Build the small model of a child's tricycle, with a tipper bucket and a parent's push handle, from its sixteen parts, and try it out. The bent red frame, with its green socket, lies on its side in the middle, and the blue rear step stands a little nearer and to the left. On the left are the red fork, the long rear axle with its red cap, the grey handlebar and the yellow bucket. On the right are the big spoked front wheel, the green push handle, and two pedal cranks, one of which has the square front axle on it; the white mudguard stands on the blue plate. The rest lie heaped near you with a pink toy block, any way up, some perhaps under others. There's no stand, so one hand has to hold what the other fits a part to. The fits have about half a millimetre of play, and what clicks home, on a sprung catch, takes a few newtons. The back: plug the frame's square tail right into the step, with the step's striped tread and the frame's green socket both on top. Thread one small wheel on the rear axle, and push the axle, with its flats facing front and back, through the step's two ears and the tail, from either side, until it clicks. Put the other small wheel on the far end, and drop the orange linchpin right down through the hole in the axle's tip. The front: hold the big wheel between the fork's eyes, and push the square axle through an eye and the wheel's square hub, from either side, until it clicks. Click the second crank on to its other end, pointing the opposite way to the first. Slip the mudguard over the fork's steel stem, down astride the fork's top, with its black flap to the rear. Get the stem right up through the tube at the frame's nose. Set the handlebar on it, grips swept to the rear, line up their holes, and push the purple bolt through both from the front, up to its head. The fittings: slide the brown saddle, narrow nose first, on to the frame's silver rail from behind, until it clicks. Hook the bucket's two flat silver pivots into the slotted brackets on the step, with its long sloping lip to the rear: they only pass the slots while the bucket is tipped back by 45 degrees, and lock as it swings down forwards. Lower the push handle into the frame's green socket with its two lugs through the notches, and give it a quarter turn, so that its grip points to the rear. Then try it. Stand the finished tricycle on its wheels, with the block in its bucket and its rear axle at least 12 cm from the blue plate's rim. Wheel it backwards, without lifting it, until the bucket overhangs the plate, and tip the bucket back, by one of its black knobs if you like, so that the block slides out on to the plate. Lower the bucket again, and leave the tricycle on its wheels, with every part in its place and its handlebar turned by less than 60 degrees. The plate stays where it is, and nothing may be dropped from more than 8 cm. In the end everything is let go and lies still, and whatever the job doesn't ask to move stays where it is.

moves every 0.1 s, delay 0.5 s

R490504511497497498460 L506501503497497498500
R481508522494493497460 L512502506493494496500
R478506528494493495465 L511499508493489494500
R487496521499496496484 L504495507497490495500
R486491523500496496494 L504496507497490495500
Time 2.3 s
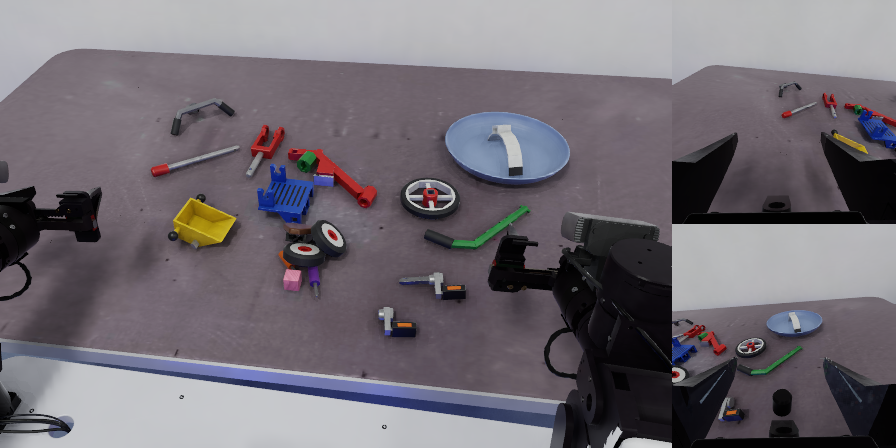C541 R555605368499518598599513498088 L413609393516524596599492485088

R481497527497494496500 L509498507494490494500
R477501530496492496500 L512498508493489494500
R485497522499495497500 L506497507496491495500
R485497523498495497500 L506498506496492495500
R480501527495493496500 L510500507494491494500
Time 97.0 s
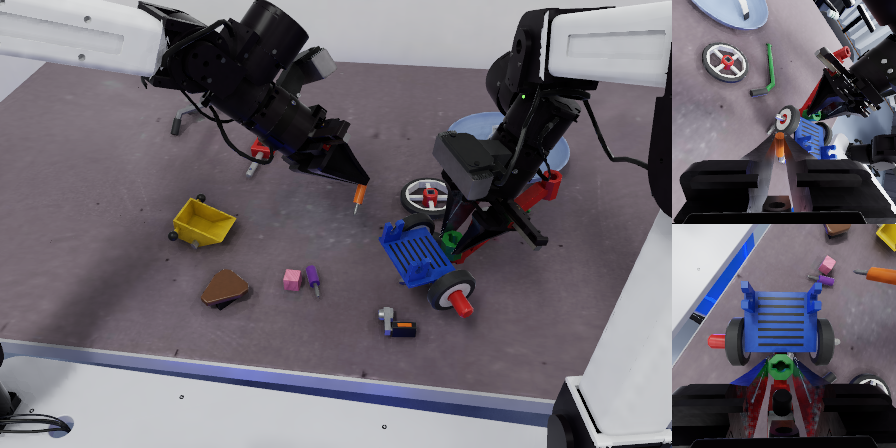C541 R530613371460591494462490592024 L506601385575566498543449425009

L515490499514518488493
L514491498514518489493
L514492498514518489493
L514494497513518489493
L513495497513519488493
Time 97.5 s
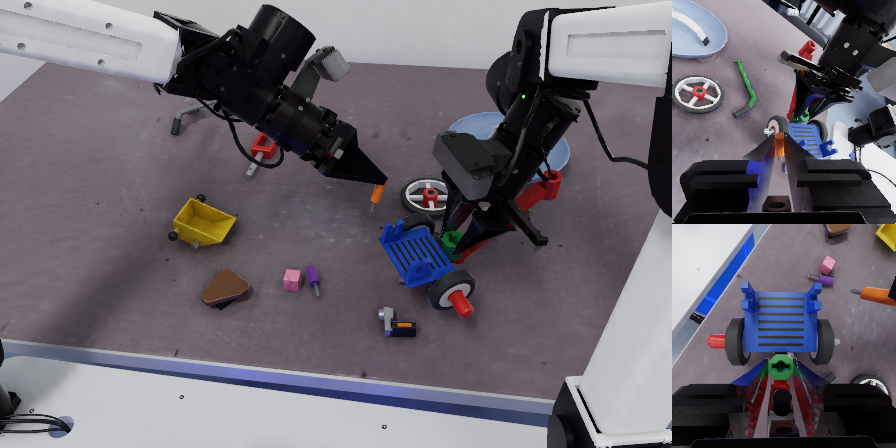C541 R530613371460591494462490592024 L512600384582557488515460410009

L513496497513519488493
L512497497514518488493
L512499496513518489493
L507502497509513492493
L503504497505508495493
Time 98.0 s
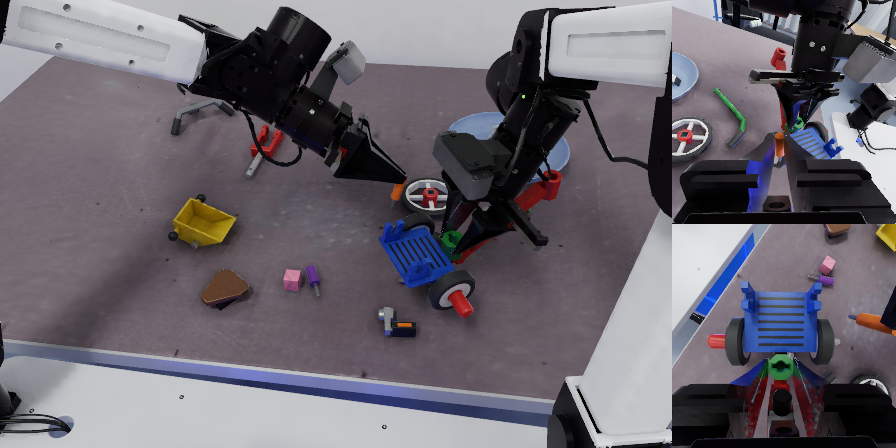C541 R530613371460591494462490592024 L518599383584548475483479404009

L501505498502504496493
L501505499501503497493
L501505499501503497493
L500505499501503496493
L501503499501503496493
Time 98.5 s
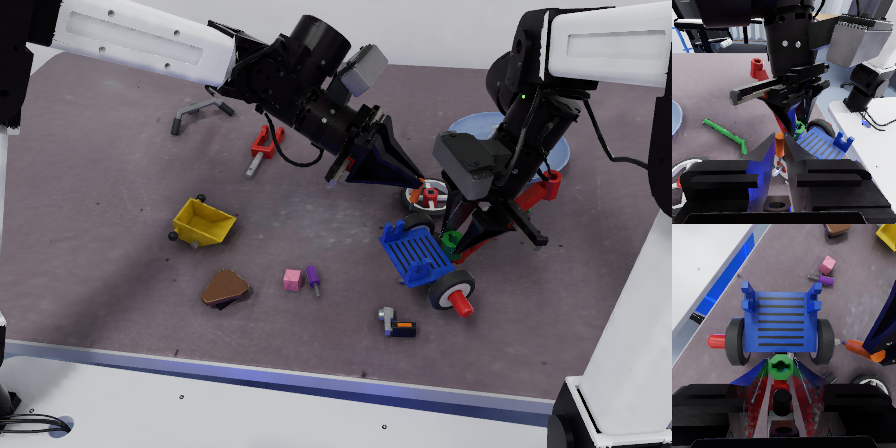C541 R530613371460591494462490592024 L521601383583544466465494407009

L501500499501502497493
L501497499501502497492
L501497499501502497492
L501497499501502497492
L501497499500502497492
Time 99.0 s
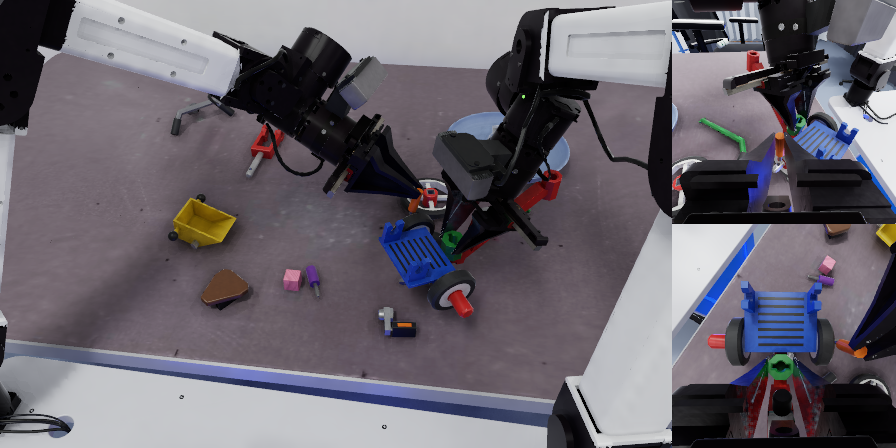C541 R530613371460591494462490592024 L521604383583543465463495407009

L501498499
hold
hold
hold
L499501500
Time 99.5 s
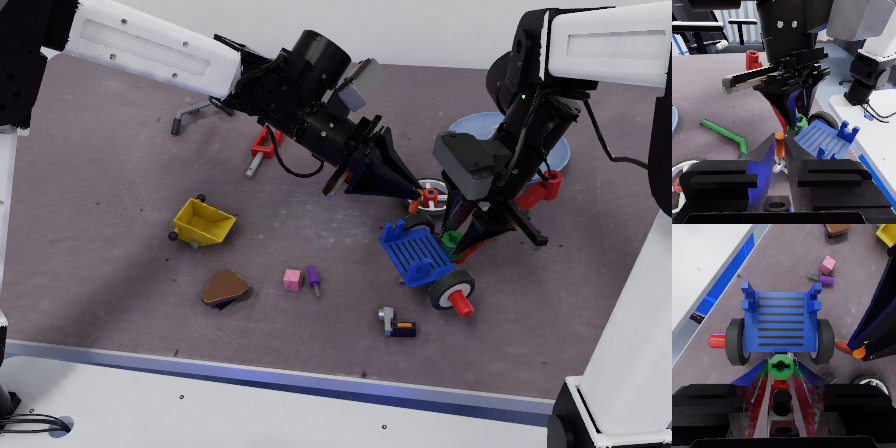C541 R530613371460591494462490592024 L521604383583542464462496408009

L499502500501500500492
L499503501
L499503501
L498504501
L499504502
L499503502
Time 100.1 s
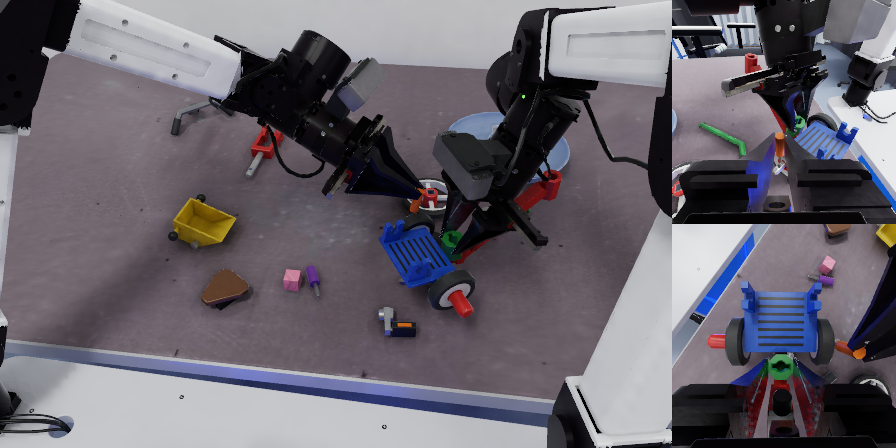C541 R530613371460591494462490592024 L521604382583541463461496408009

L498501501
L499500500
L500500498
L501499498
L502499499
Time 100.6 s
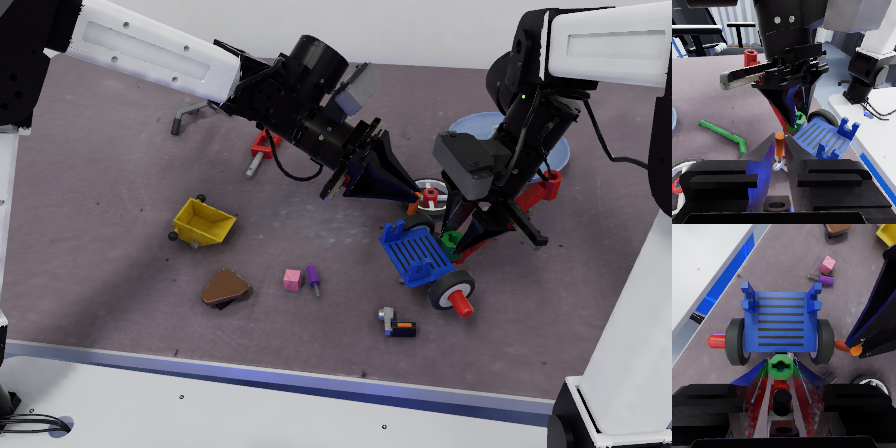C541 R530613371460591494462490592024 L521605383583542463461497408009

L503499500
L503499501
L501499502
L500499502
L499499500
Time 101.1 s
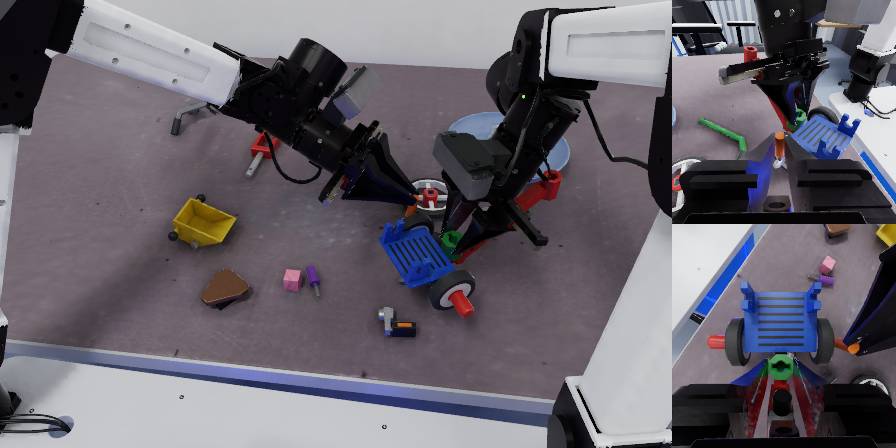C541 R530613371460591494462490592024 L521606383583542464461497408009

hold
L499500499
L500501499
L500503500
L500505500
L499507500
L499508500
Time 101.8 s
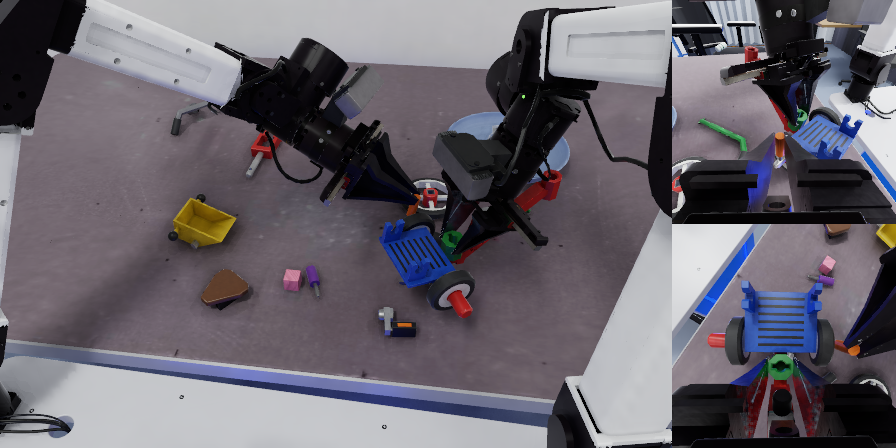C541 R530613371460591494462490592024 L521606383583542463461497408009

L499505500
hold
hold
hold
hold
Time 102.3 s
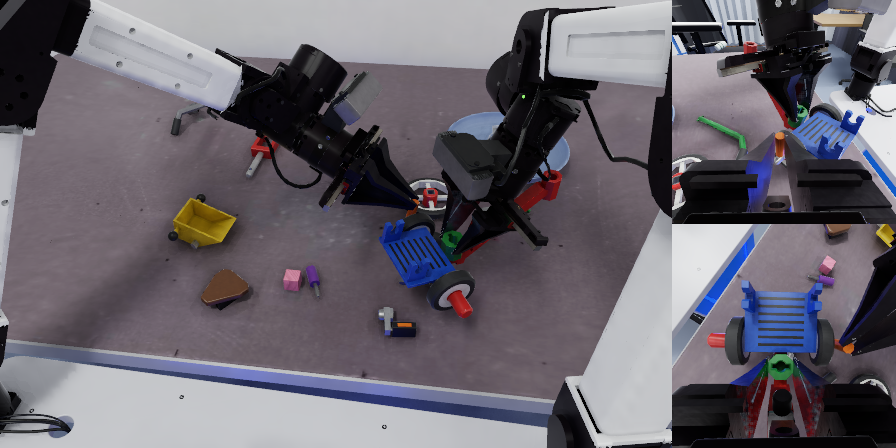C541 R530613371460591494462490592024 L520609383583542464461497408009

L500500500501500500514
L500500500501500500508
hold
hold
hold
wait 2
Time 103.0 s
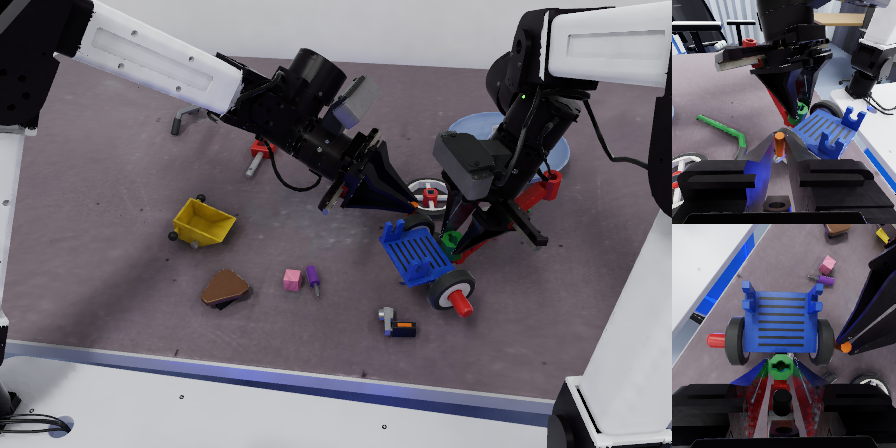C541 R530613371460591494462490592024 L520609383583541464461498408018

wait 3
R511503499499508503490 L493497503
R523506498498515506490 L485493506
R529507497497519507490 L480490509
R527506496497519508490 L480489508
R526505496497519509490 L488493503
R526506497497519509490 L495496499
R527506497497519509490 L499498498
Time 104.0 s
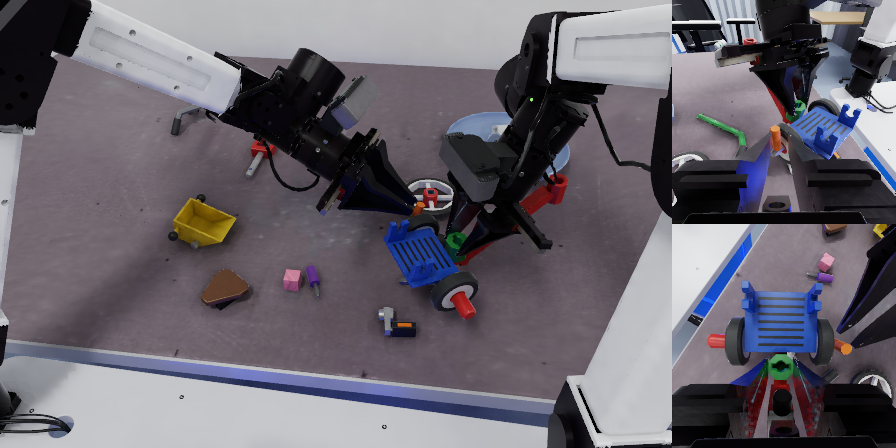C541 R535615371457590497471490595024 L518609384583543465462498408017

R527506497497519509490 L500497499
R525506496498519509490 L500497499
R521505497498516508490 L500497499
R515503498498512507490 L500498499
R509506499499508505490
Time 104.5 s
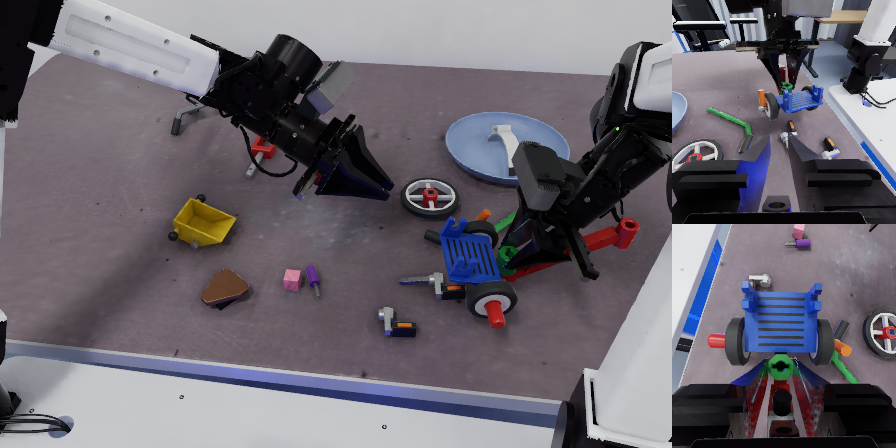C541 R549618369447584508504492600023 L513606387583543465462498407017

R504509499499506504490
R502509499499504503490
R502507500500504503490
R501506500500503503490
R500506500499502502490
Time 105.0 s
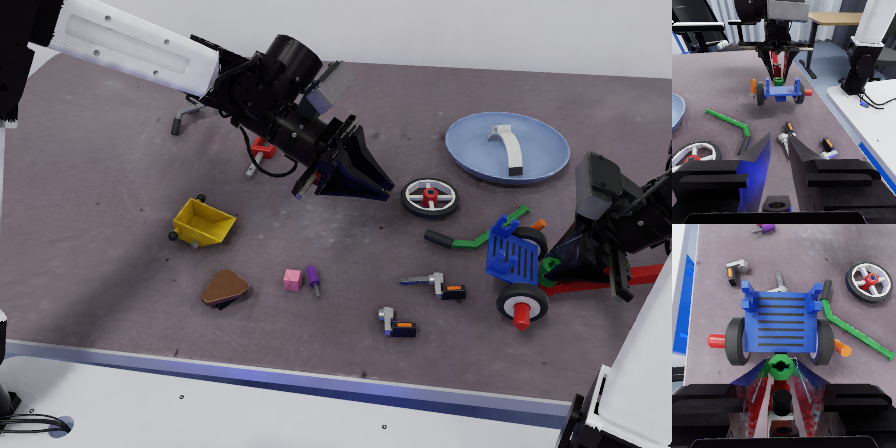C541 R560622368443580520528497596023 L513606386583542464461498408017

R498506499
R498506499
R498505499
R498503500
R498501499
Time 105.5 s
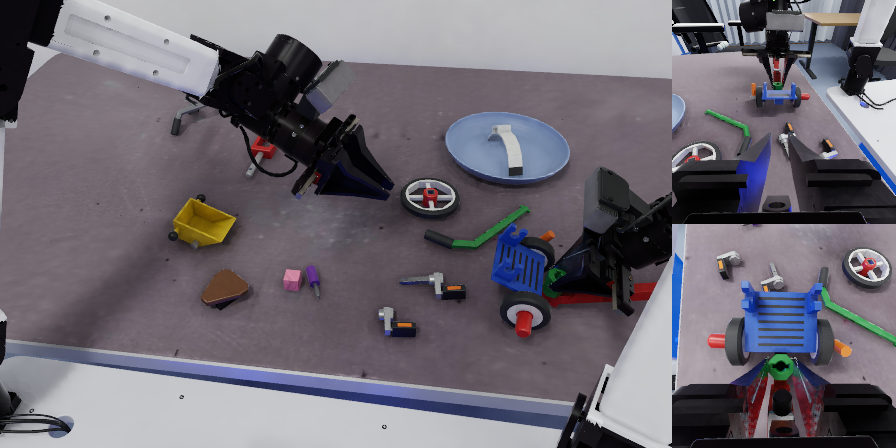C541 R561625368442579521532497595023 L513606386583542464461498408017

R498501499
R498501498
R498501498
R499501498
R499501498
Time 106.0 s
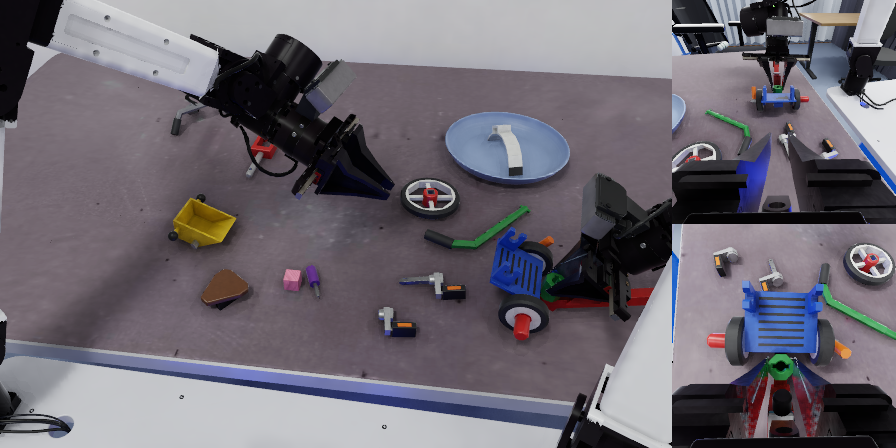C541 R561627368442578522532497595023 L513606386583542464461498408017

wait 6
R501501499500500500516
R501501499500500500516
R501501500500500500511
R502499502
R502499502
R501499502
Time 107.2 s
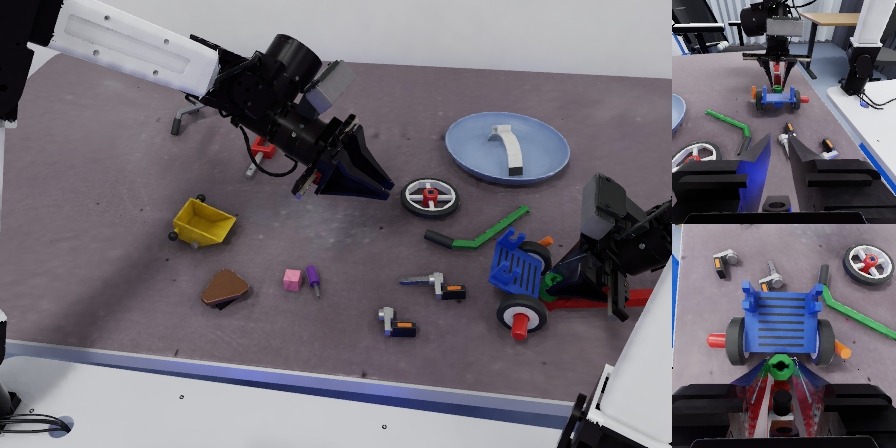C541 R560627368441578522533498594027 L513606386583542464461498408017

hold
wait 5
R508489497 L494503510498494504540
R516478494 L487506519496487508540
R507471501498502498500 L484508523496484510528
R493471510496503497500 L486508521496485510509
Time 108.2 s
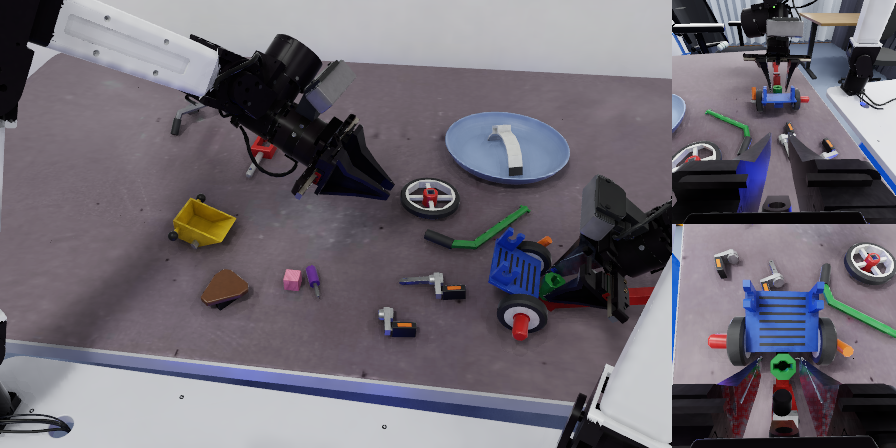C541 R560627368441578522533498594037 L513606386583542464461498408017

R488475513495505498500 L489507517497488508500
R485481516494507498500 L489508516497488508500
R482484520494509496500 L488508517497488508500
R481484524495509496500 L488508517497487508500
R481488527495511495500 L488507517497487508500
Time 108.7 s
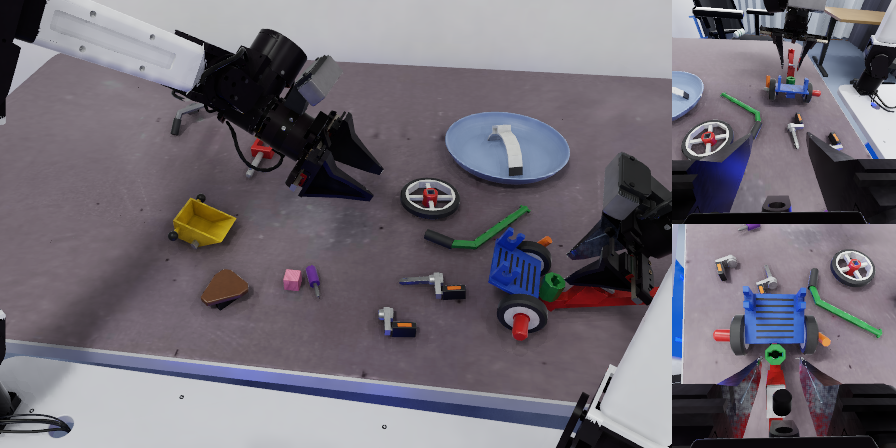C541 R563617370444580523534496594037 L508607393584548475476491403058

R479493528494511494500 L488507517497487508500
R479495528495511494500 L487507517497488508500
R479500528495511494500 L487506518497488508500
R479504529495512494500 L488505519497488508500
R479506529496511494500 L488505518498488508500
